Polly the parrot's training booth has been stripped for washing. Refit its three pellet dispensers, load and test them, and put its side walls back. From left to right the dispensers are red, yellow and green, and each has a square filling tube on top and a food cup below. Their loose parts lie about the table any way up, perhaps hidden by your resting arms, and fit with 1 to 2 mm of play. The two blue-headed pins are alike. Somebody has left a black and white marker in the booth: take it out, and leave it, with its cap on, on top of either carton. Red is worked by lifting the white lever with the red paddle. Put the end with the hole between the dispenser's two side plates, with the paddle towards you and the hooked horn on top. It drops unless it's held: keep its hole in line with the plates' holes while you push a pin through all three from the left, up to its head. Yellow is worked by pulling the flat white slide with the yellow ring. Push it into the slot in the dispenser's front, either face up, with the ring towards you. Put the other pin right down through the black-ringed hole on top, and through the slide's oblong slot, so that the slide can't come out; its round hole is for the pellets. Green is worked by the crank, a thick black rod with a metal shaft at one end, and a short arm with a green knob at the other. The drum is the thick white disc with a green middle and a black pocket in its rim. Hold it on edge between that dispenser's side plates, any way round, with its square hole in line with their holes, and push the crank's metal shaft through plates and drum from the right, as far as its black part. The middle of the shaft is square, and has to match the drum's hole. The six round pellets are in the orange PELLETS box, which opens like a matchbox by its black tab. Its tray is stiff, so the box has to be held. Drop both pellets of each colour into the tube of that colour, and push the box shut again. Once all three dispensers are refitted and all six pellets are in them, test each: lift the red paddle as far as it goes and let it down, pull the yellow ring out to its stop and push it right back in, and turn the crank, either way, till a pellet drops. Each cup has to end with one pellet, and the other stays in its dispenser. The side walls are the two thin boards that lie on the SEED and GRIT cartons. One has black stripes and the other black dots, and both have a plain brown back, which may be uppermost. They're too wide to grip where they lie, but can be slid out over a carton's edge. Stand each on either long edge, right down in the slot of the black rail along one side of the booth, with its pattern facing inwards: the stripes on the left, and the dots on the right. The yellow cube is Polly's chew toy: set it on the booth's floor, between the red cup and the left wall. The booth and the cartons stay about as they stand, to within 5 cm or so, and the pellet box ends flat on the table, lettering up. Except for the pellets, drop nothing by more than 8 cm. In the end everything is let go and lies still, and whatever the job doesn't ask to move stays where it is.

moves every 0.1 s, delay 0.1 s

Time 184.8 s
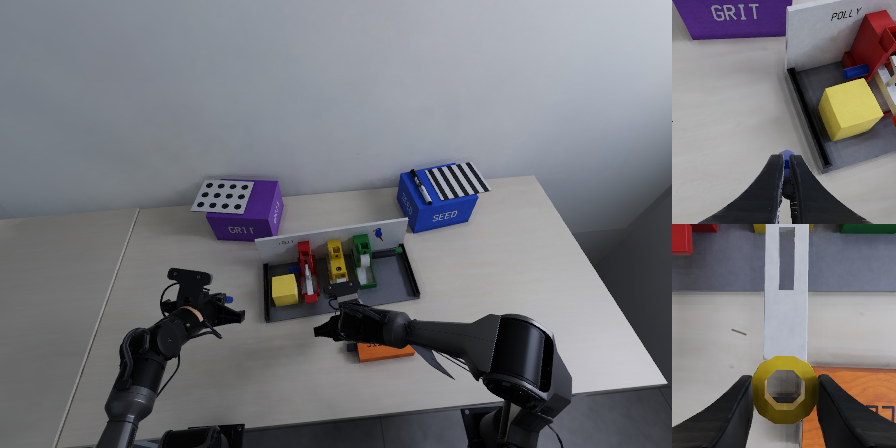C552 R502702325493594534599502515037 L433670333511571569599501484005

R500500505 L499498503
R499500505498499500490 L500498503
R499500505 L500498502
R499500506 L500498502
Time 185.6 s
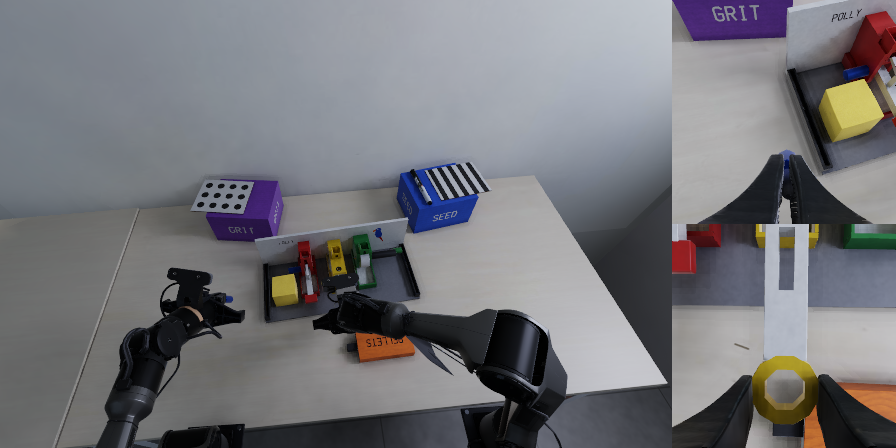C552 R501701329492594532599503516037 L433670333511571569599501484005

R500501505 L499498503
R500501506 L499498503
R501501504 L500498502
R501501501 L500498502
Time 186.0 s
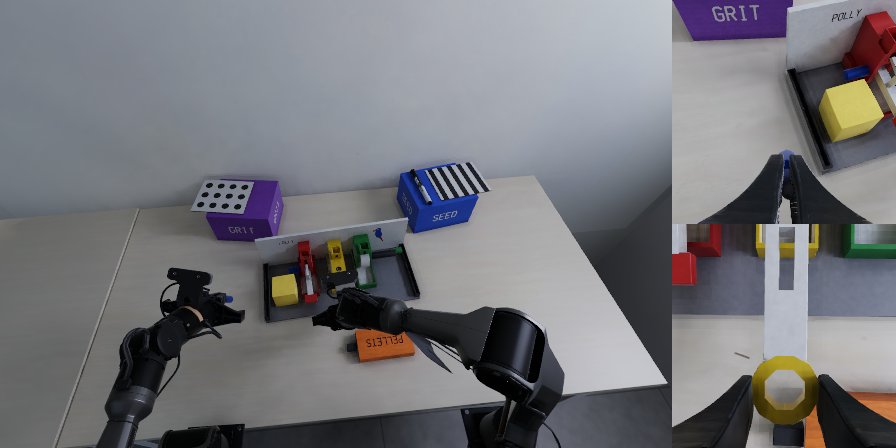C552 R501701331492594532599503516037 L433670333511571569599501484005

L500498502
L499498503
L500498502
L500498502
L500498502
L500498502
L500498502
L500498503
L499498503
L499498502
L499498502
R500501506 L500498502
R499501513 L500498502
R498501519 L500498502
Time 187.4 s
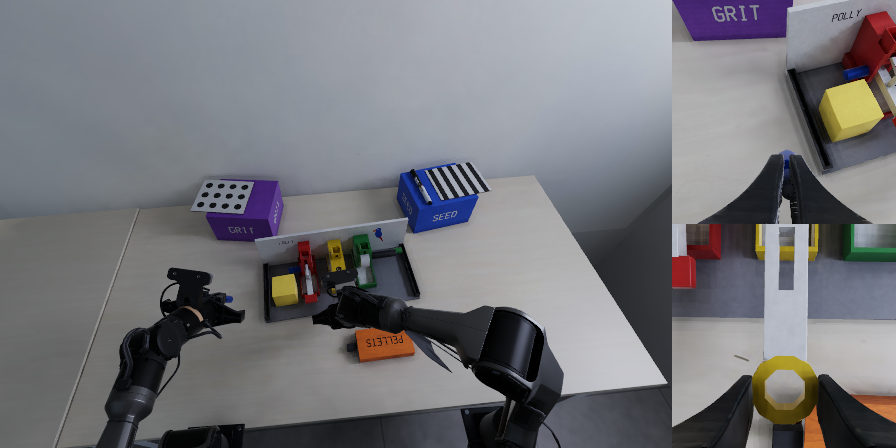C552 R501701332492595532599503516037 L433670333511571569599501484005

R498500522 L500498502
R498500522 L500498502
R498500521 L500498502
R498499521 L500498502
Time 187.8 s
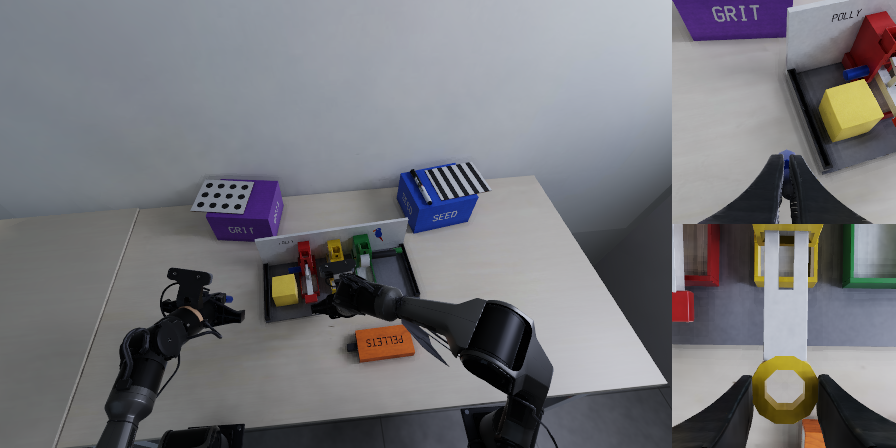C552 R500702339493595531599502516037 L433670333511571569599501484005

R498499522 L500498502
R498499520 L500498502
R498499517 L500499502
R498499514501500501490
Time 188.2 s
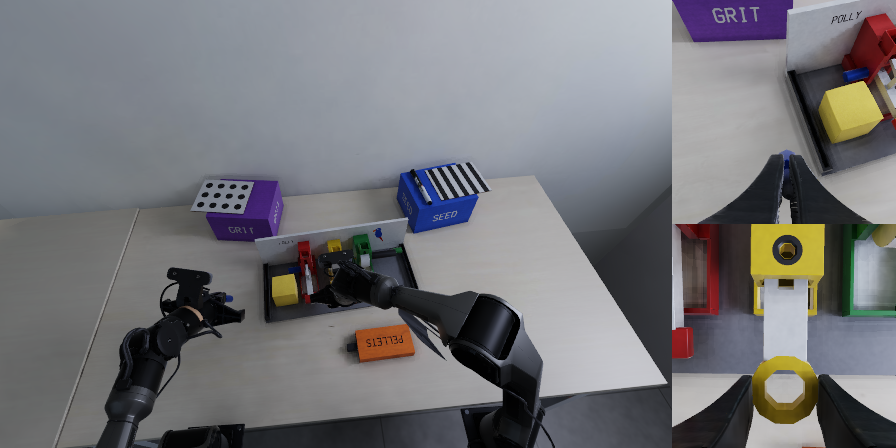C552 R499702345493595531599502516037 L433670333511571570599500484005

R499499513
R499499509
R500499506
R500499504
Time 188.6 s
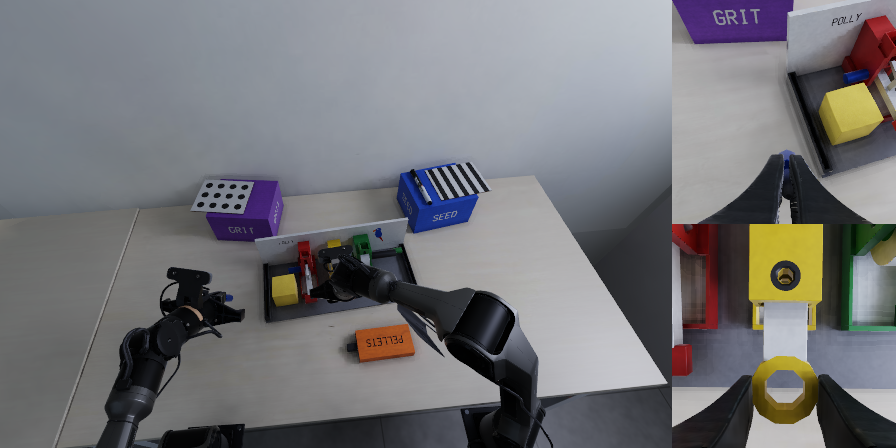C552 R499702347493595531599502516037 L433669333511570570599501484005

R500499504
R500500504
R500500504
R500499504501500500522
R500499504501500500522
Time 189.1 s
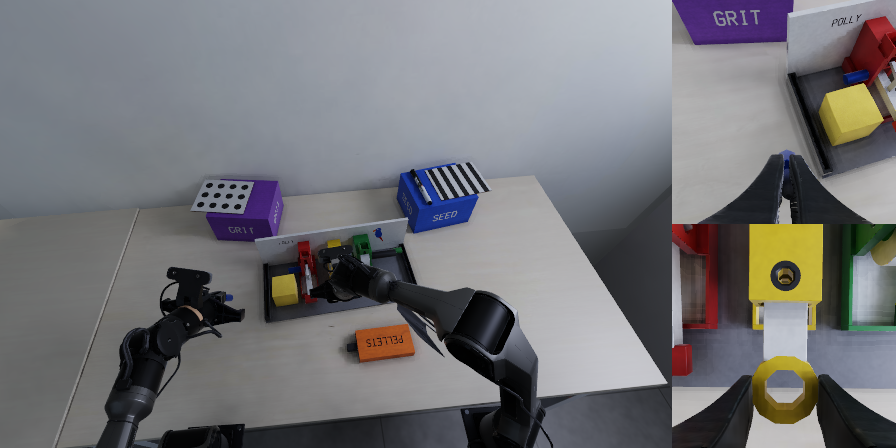C552 R499702347493595531599502516041 L433669333511570570599501484005

R500499503501500500516
R499498503
R499497502
R499497502
R499497502
R500489498
R501481493
R501469489
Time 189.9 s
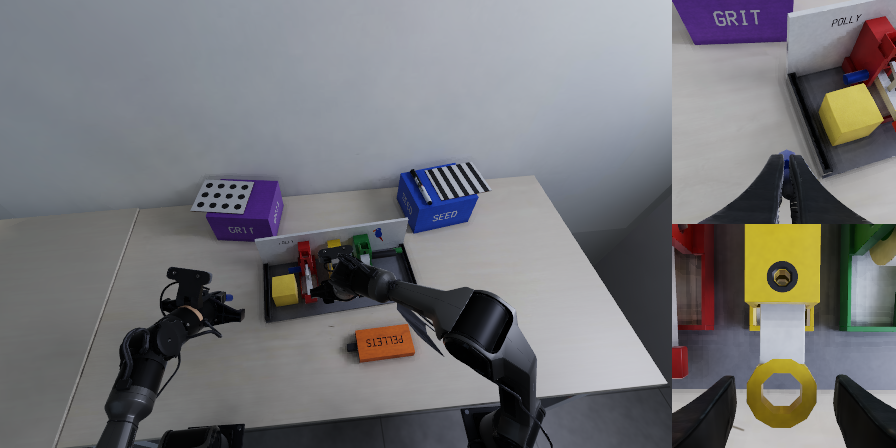C552 R499702347494595530599502515057 L433669333511570570599501484005

R500461487
R498463488
R497469490502499502500
R497480494
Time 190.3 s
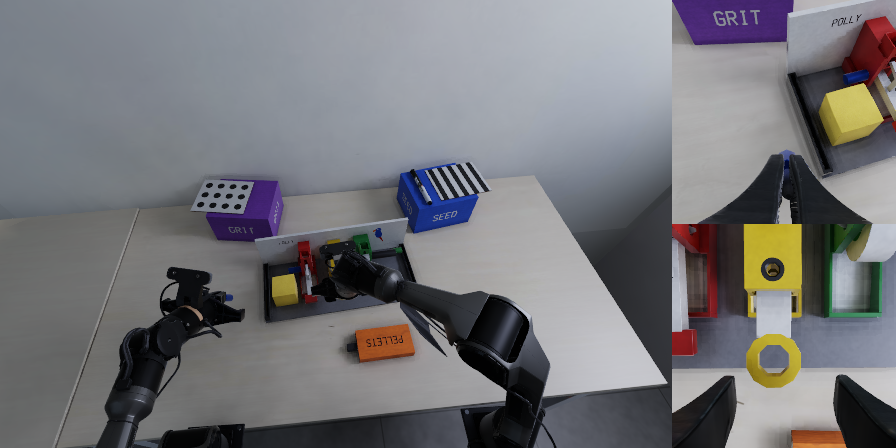C552 R501692344495595530599501514057 L433669333511570570599501484005

R497487496
R496491498
R496492499
R496492499
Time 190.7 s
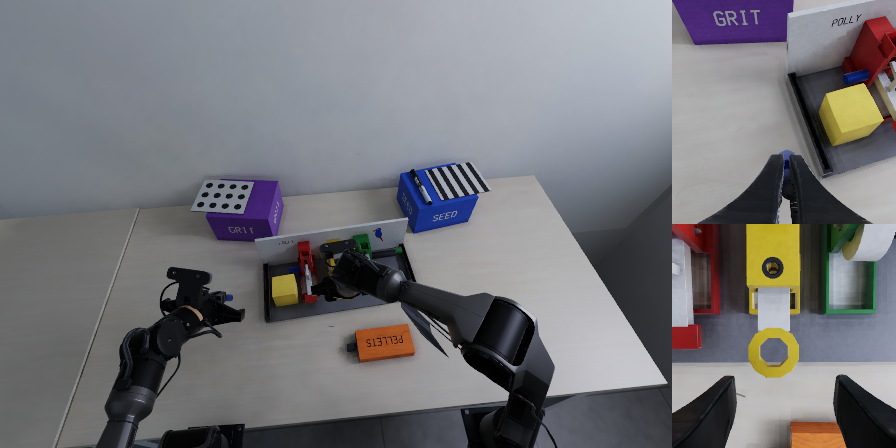C552 R501691343495595530599501515057 L433669333511570570599501484005

R496492499
R496492499
R496492499
R496493499
R497495500
R499497500
hold
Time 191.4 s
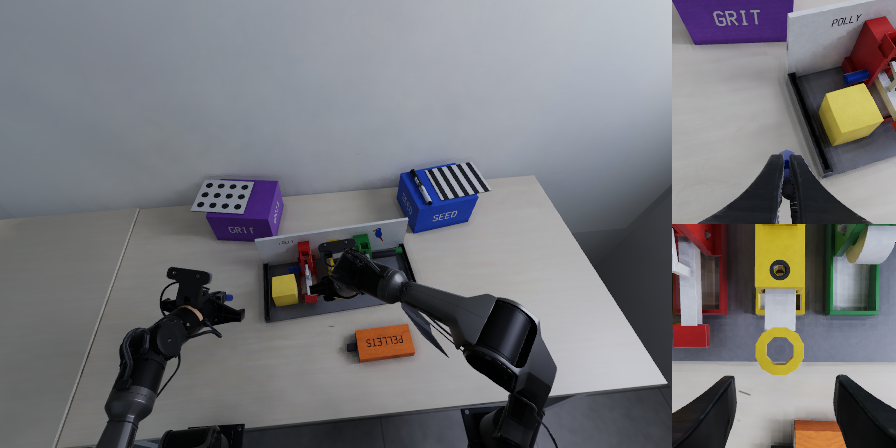C552 R500689343493595531599502515057 L433669333511570570599501484005

hold
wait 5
R503499507503498501500
R505497515506497501500
R512493530513492502500
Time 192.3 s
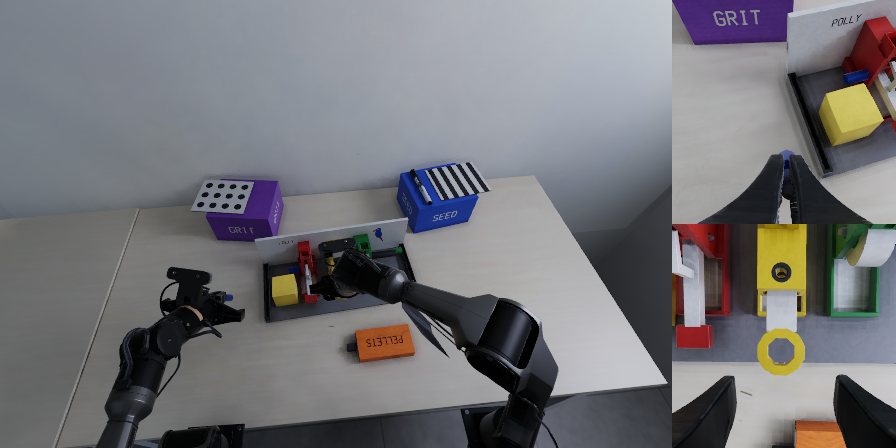C552 R500688344491594533598503517057 L433669333511570570599501484005

R520491543519489502500
R528485552526484501495 L509499501496499496495
R532480555530480500495 L518499503493498491495
R531476548531477498493 L534499504487496483495
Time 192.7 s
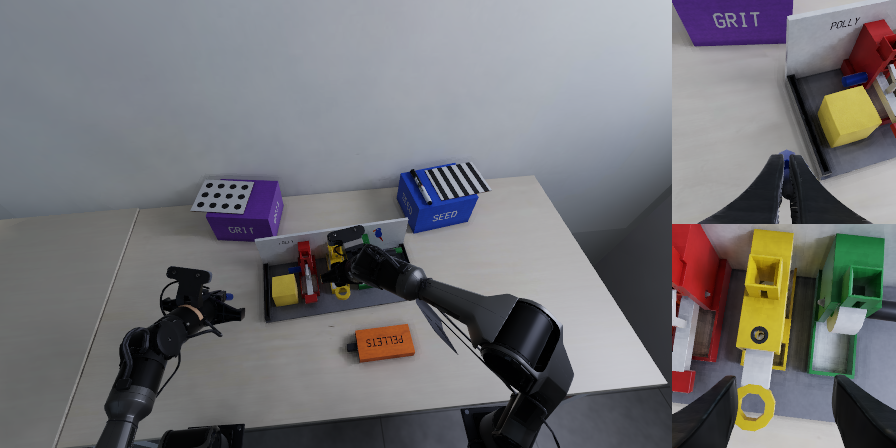C552 R507684359481583552595501532053 L434668334512570570599497486005

R529474540531475497500 L547502504481495477495
R524476526530473496495 L556502505477493473495
R521477516529473495500 L561501505475492470495
R516480503526472494500 L564499505475491468495
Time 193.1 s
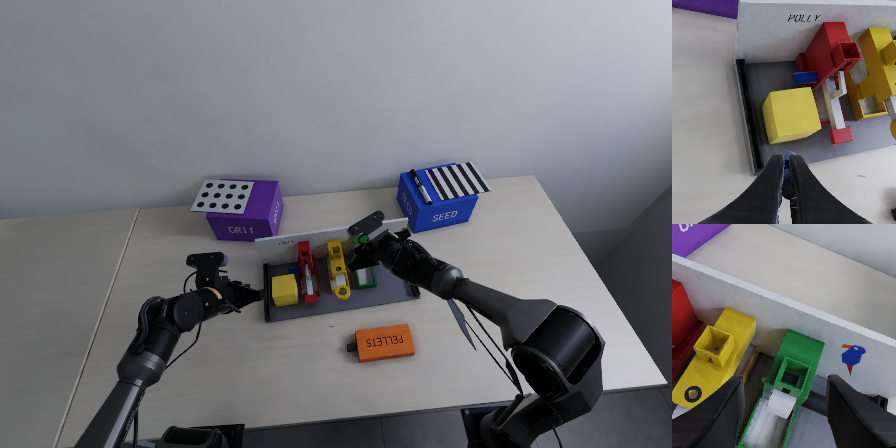C552 R515676370465563569582485555047 L450669338529578555594467496005

R513482494525472494500 L566499504475492468495
R509485482524471494494 L566498504474492468495
R507488474523471494494 L566498504474493468495
R504491461522469494493 L566497504474493467495
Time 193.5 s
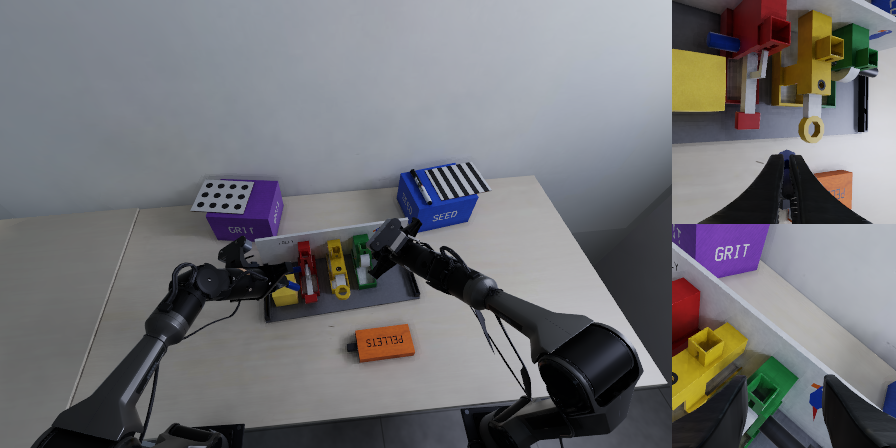C552 R520670367445546570561464571041 L470670343553575540576437518005

R502494451521467495500 L566496504475493467495
R500497446519469497500 L564495504476493469495
R498499444516471498500 L563493504477494469495
R498500454512478500500 L553493503480495474495
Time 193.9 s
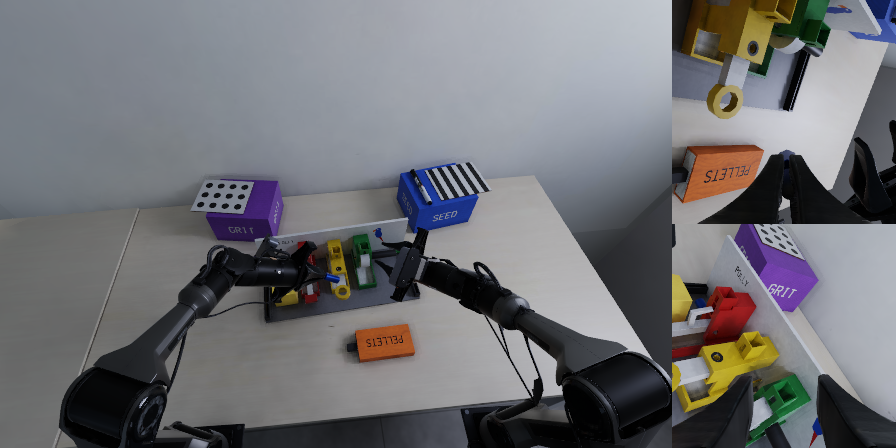C552 R521667352425534557533445577037 L490671346574560529547422542005

R498501463508483501500 L544493502484496478495
R499502475504489501500 L531493500490498485495
R500502482502493501500 L522494498494500489495
R500502489501496501500 L513495497497501494495
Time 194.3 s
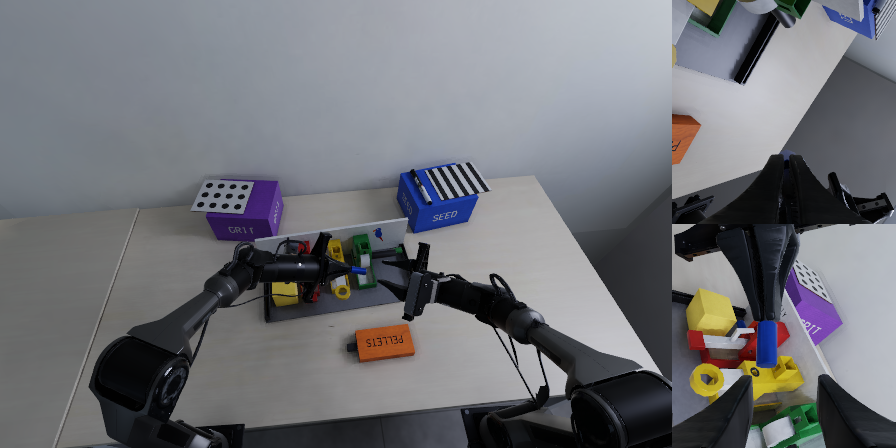C552 R520667342417529547522439576037 L501671349583549527528422556005

R501503494 L508495496499502497495
R501503497 L506496495500503498495
R501503497 L505496494500503498495
R501504498 L504497494500503499495
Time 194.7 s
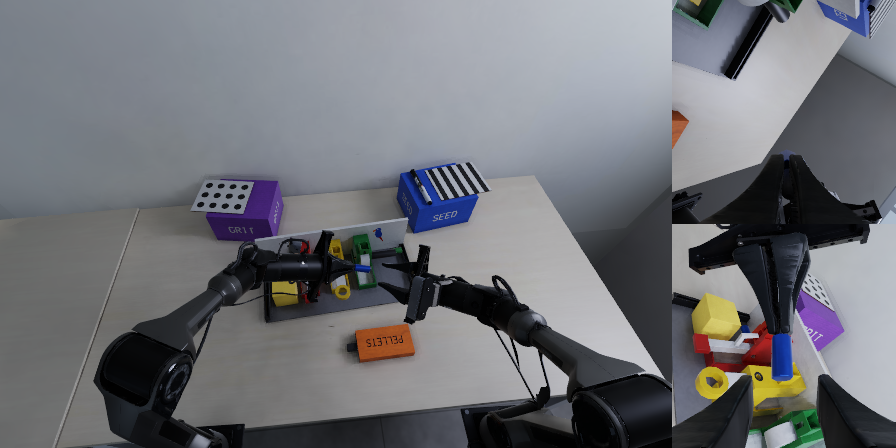C552 R520666341416528546521438576037 L502671349584547527526422557005

R501504498 L504497494500503499495
R501504498 L504497494500503499495
R501504497 L504497494500503499495
R501504498 L504497493500503499495
R501503498 L504497494500503499495
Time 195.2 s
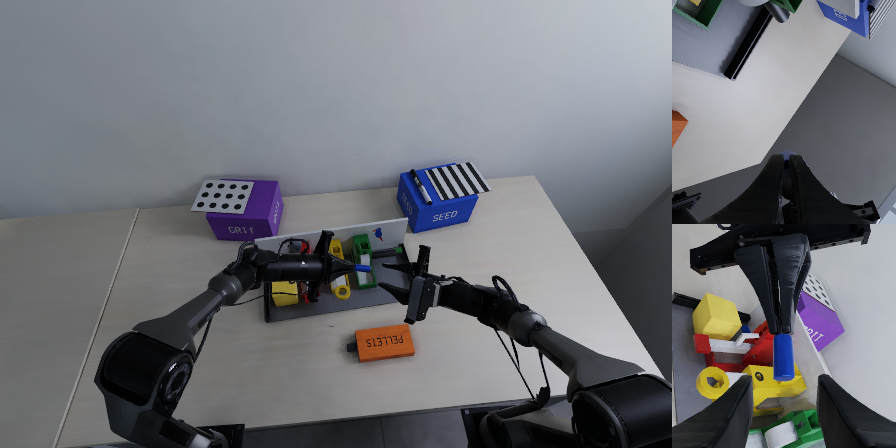C552 R520667341416528546521438576037 L502671349584547527526422557005

R501503499 L503497494
R501503499 L503497494
R501503499 L503497494
R500503499 L503497494
R500503498 L503497494
R500503498 L503497494
R500503498 L503497495
R500503499 L502498497
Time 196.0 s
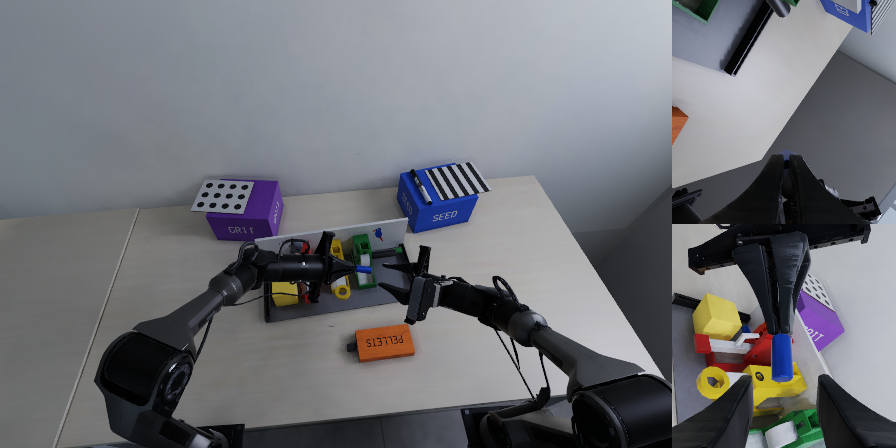C552 R520666341416528546521438576037 L503671348585547525526422557005

R500503498 L500498499
R500502499
R500502499
R500502499
R493505504
R486508509
R487507509
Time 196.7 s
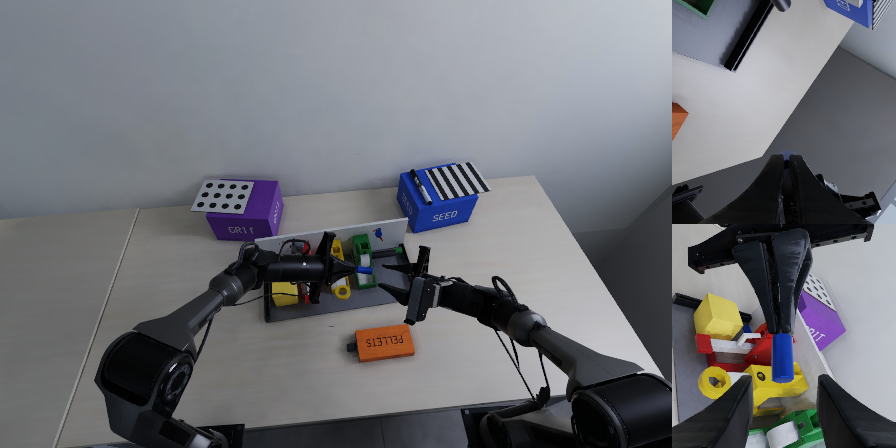C552 R519668341415528545520439577037 L503671348585547524526422557005

R487506512
R487505514
R489504513
R490504512
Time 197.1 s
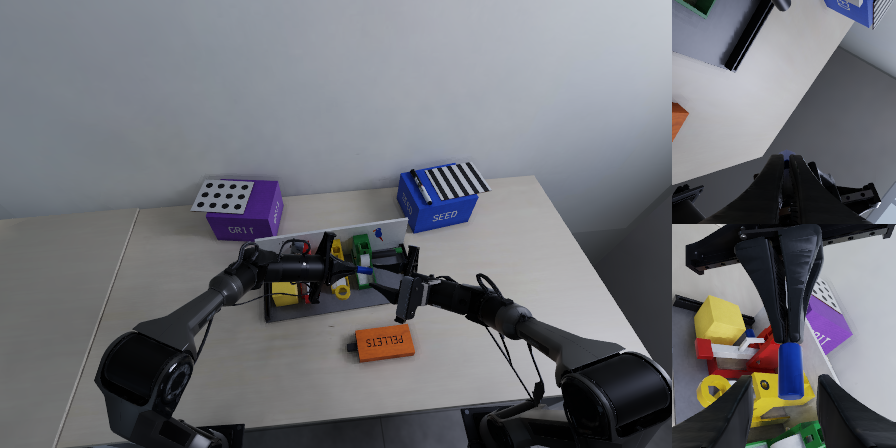C552 R515670343415528545520439577037 L503671348585547524527422557005

R491503510
R491503510
R492503509
R492503509
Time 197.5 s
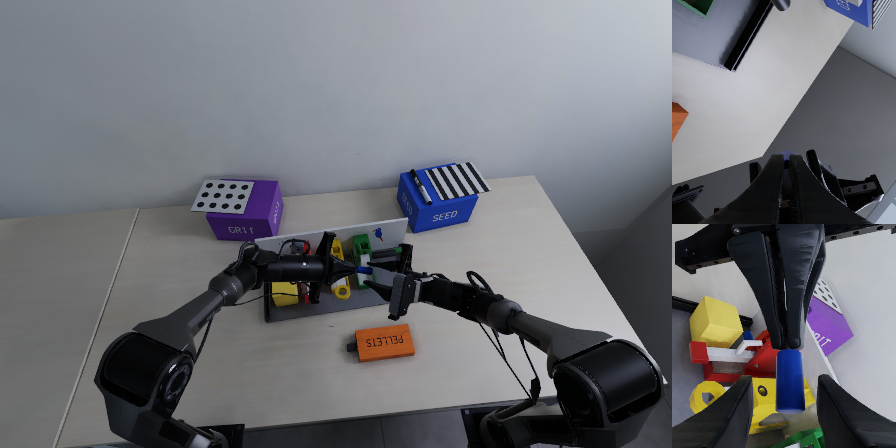C552 R512671345415528545520439577037 L503670348585547524527422556005

R493502508
R494502507
R495502507
R496502506
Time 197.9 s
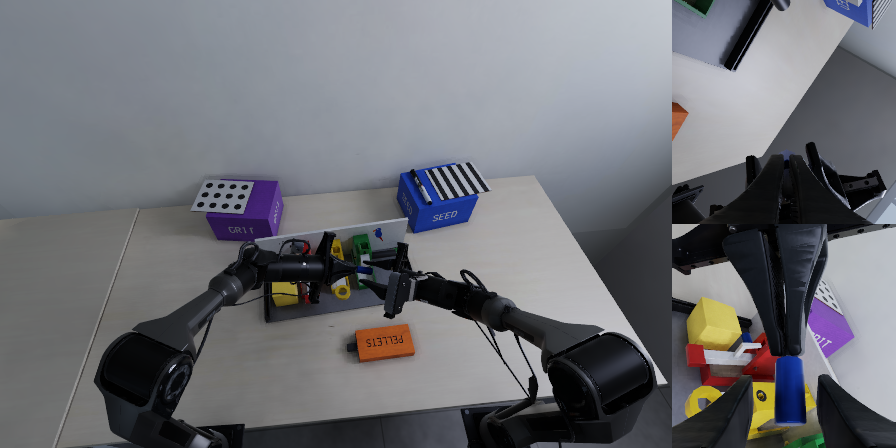C552 R510671346415528545520439577037 L503670348585547524527422556005

R497502505
R498501504
R499501504
R499501504
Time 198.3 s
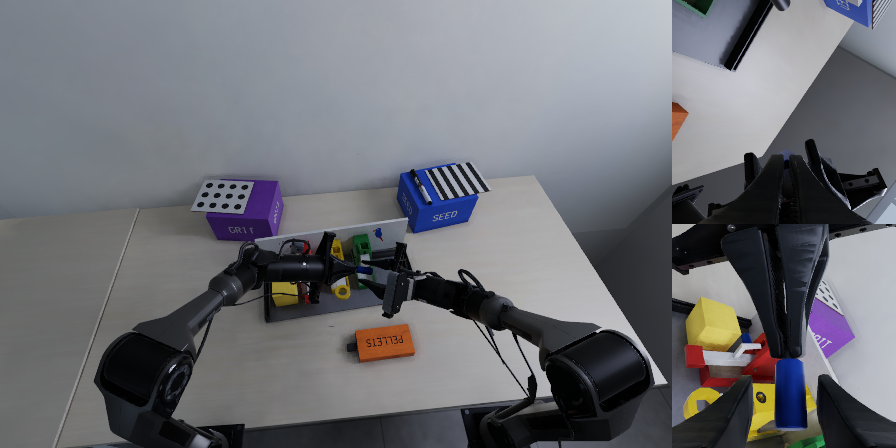C552 R510671347415528545520439577037 L503670348585547524527422556005

R499501504
R499501504
R499501504
R499501503
R499500502
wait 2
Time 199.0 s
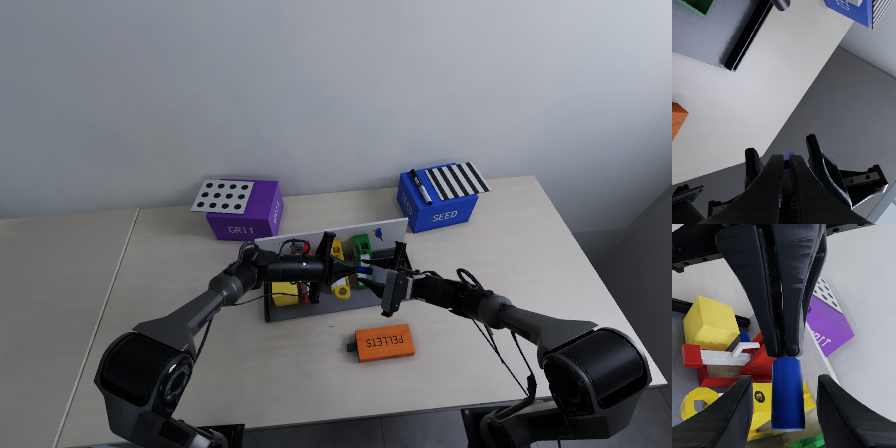C552 R509672347416529545521439577037 L503670348585547524527422556005

hold
R500500501499500501462
R500500501499500501462
R500500500499500500478
R500500500499500500484
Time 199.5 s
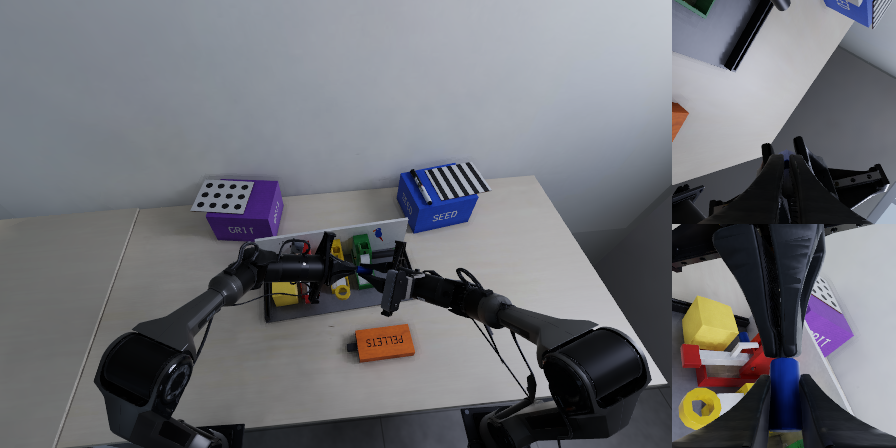C552 R509671348416529546521439577016 L503670348585547524527422556005

R500500500499500501484
R500500500499500500484
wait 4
L501500500500500500518
L500500500500500500518
L500500500500500500512
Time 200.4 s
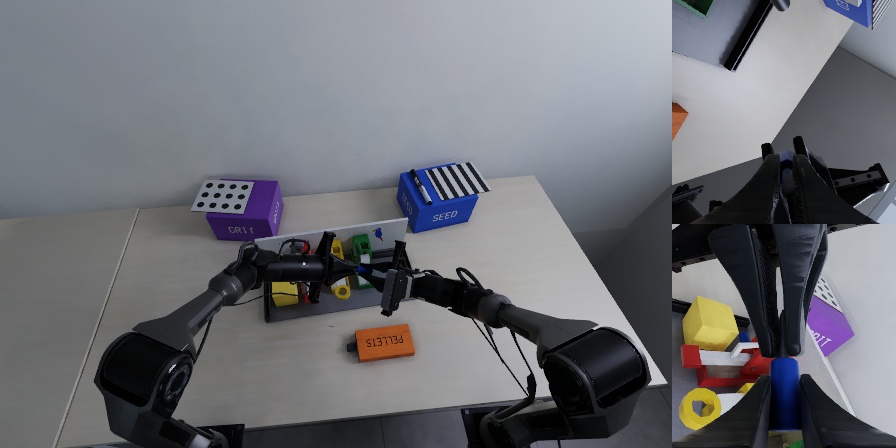C552 R509672348416529546521440577016 L503670348585547524527422556021

hold
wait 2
L492496498
L484493496
L486494495
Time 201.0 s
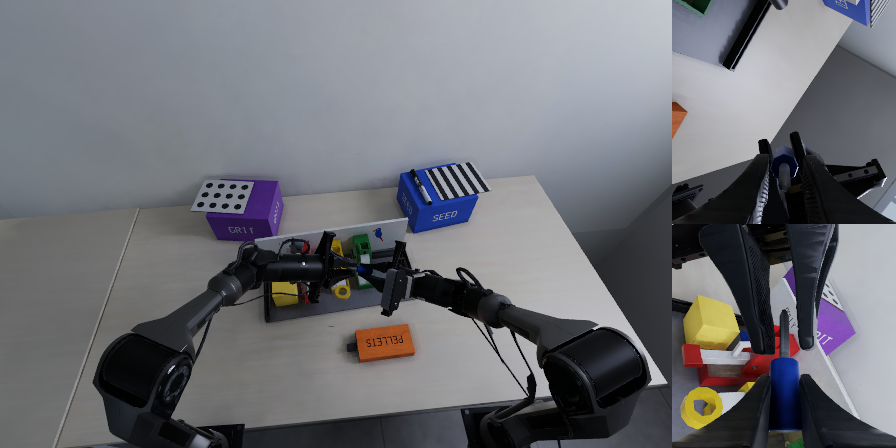C552 R509672348416529545521440577016 L502668347585546525526421555021

L485497495
L485499494
L484499494
L486500494
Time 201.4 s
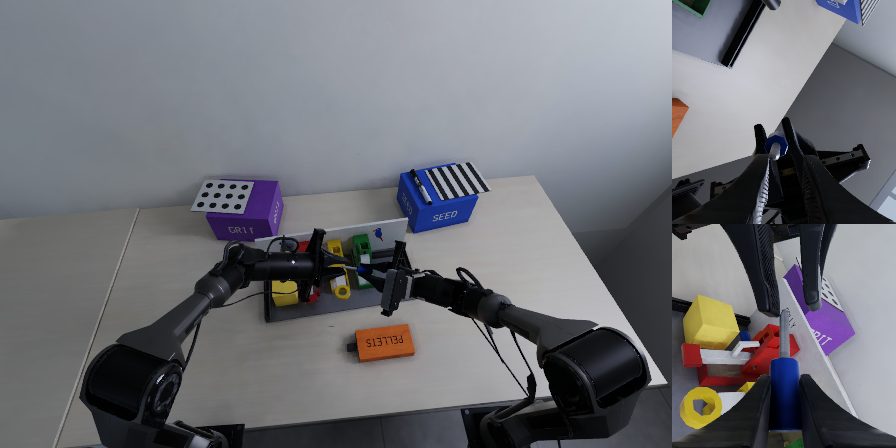C552 R509672348416529545521440577016 L497665346586545525526420554021

L488501495
L492503496
L493503496
L492503496
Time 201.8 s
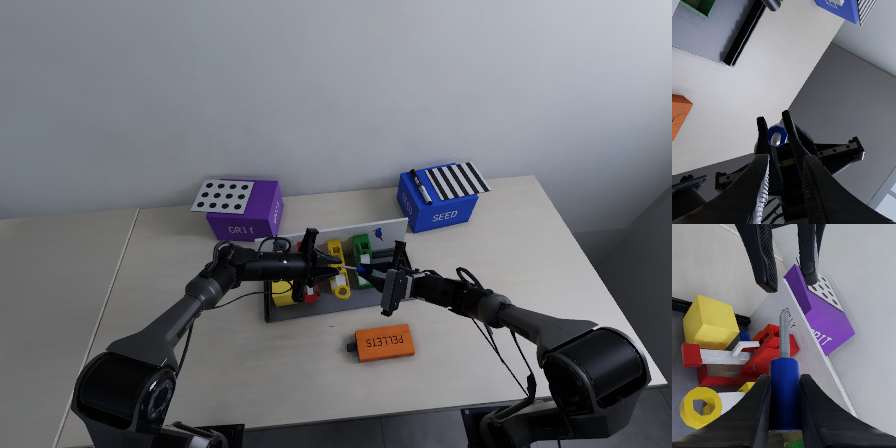C552 R509672348416529545521440577016 L495664346586545525526420554021

L491502496
L491502496
L494504496
L496505497
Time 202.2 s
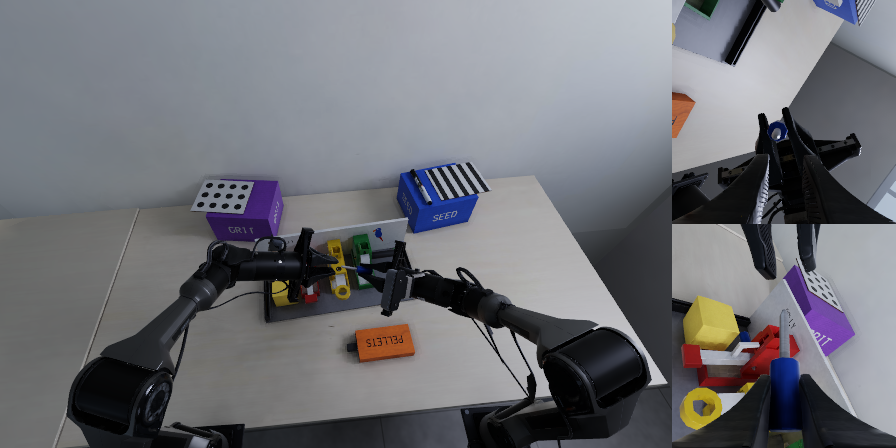C552 R509672348416529545521440577016 L493662345586545525526420554021

L498506497
L498506498
L498506498
L498505498
L498505498
L498505498
L498505498
L498505498
L499505498
L499503499
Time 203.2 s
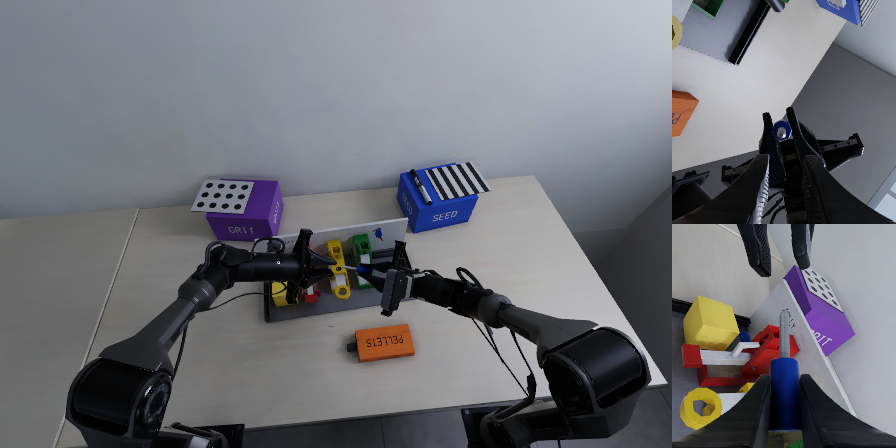C552 R509672348416529545521440577016 L492663344585546524527421556021

hold
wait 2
R499501505504501496490 L493502499503501504500
R498503509507501492490 L486504498506502509500
R497504520513502483490 L472506496513504517500
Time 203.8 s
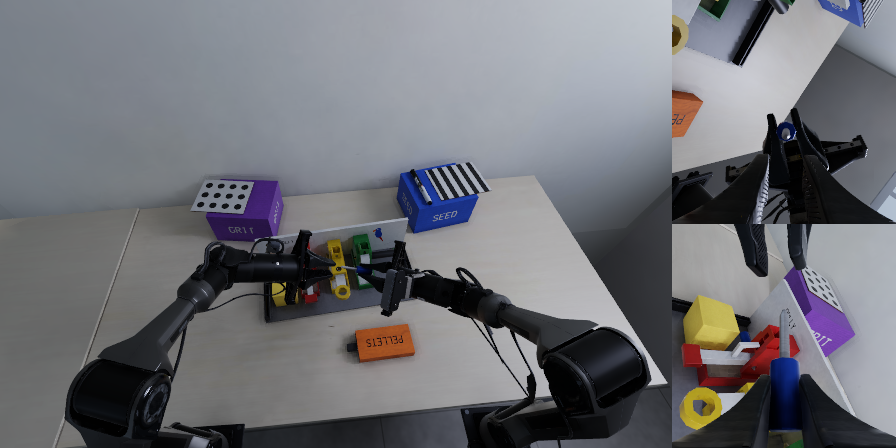C552 R509672348416530546518436575016 L490664344584549525530421554021

R496506529517503476490 L462507494517506523500
R496507534520503470490 L453508494521507528500
R497507536522503467490 L448510494524508531500
R498506534521502464490 L446511494525509532500
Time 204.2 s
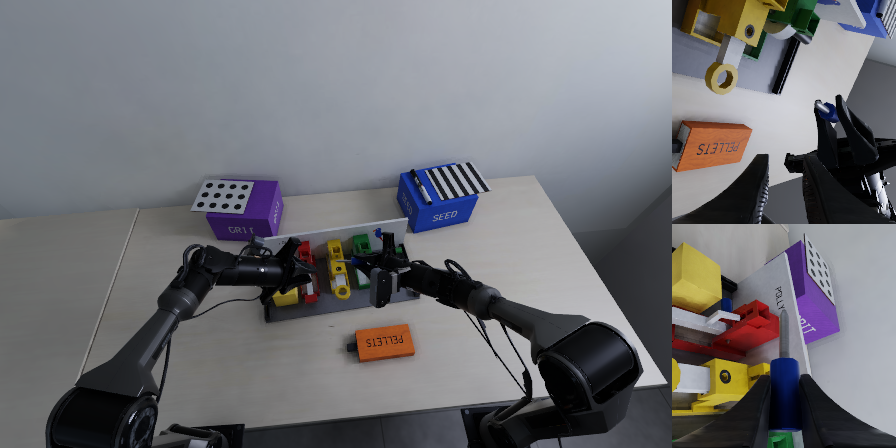C552 R506672357426540554497418557016 L476665341570565530556425535021

R498504531520502463490 L445511495525509533500
R499502527518501462490 L445510496525508533500
R499501524518499460490 L445509497526508533500
R500499519515500463490 L444508498526508533500
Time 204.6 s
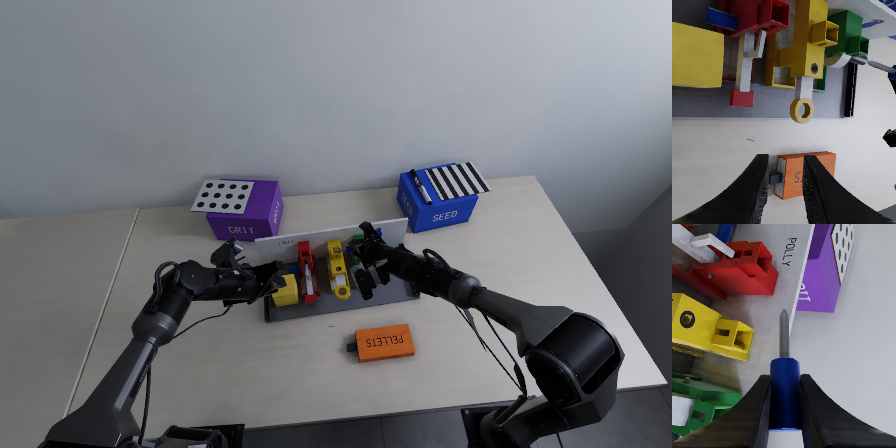C552 R504671366444551565462414535016 L459667337547578542583445511021

R501499512510499472490 L462504501519506523500
R502499509508498471490 L462503502519506523500
R500499505505497467490 L460503501520506524500
R498498501505496461490 L453503500523507527500
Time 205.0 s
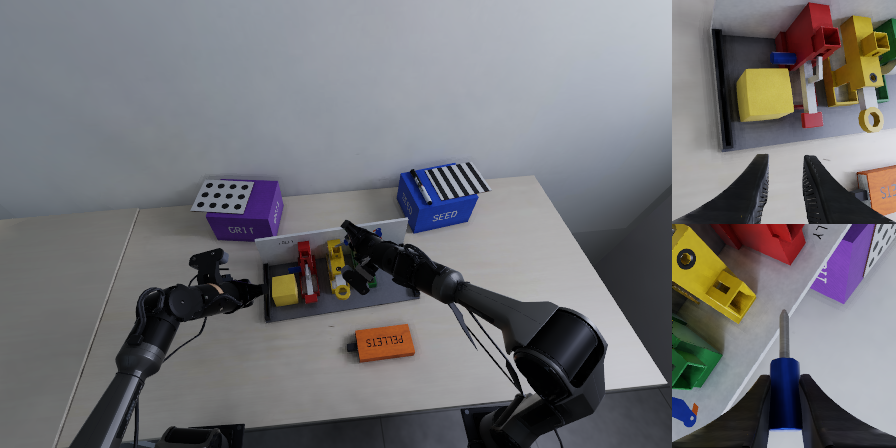C552 R503669370460558571433429521016 L446669334528579554595469495021

R496501498503494458490 L458502501521507525500
R494505496501493457490 L465501502518506521500
R491511495497492458490 L477499503513504515500
R489515493495492459490 L485498504510502510500
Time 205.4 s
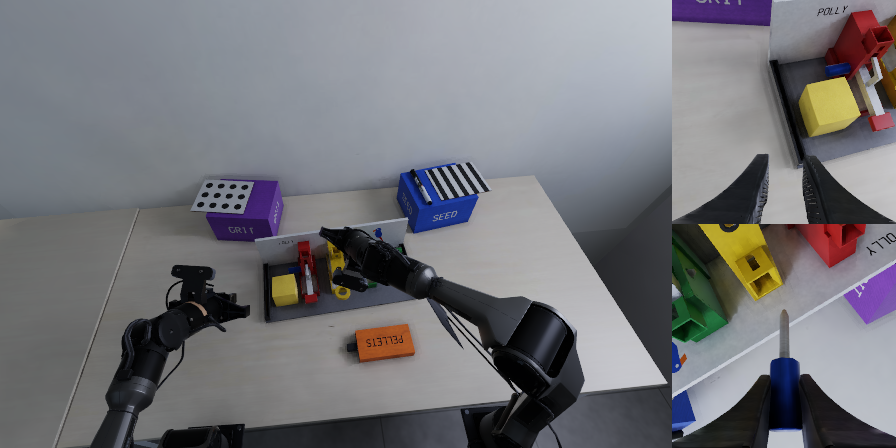C552 R499669369482567572407465510016 L434670332514574566599495485021

R491520490494493466490 L492496505506501505500
R493522487493493471490 L495496505504500503500
R498525490495496482490 L497496505503500502500
R500527494496499489490 L498496504503500501500
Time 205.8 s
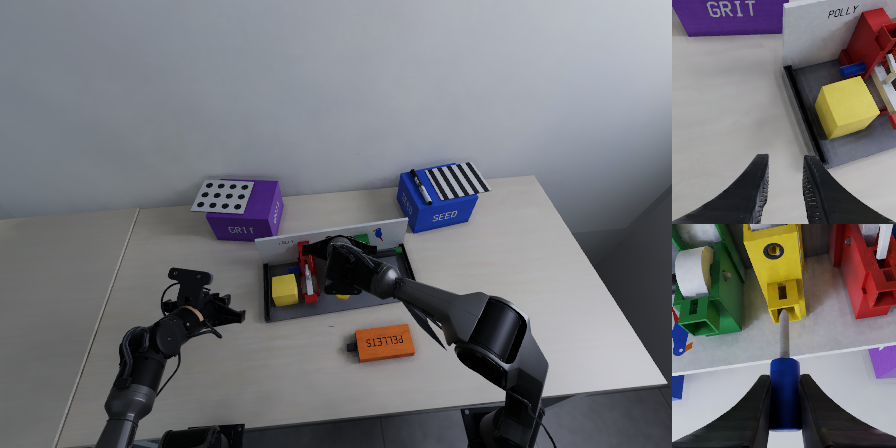C552 R495675366498573568400497501016 L433670332512572568599499484021

R502526497498501495490 L498496504503500501500
R504525498499501496490 L498496505
R504517498 L499497505
R502510499 L499497505
